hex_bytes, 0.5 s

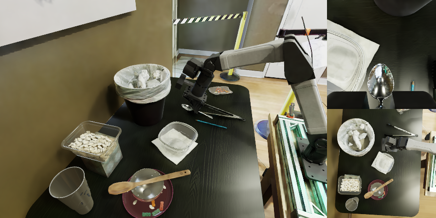R 141 490 621, -33 94 11, 31 -1 95, 3. Camera 637, -2 61 80, 100 4 0

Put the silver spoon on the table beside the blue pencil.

69892BA467AD70F8E5FFF
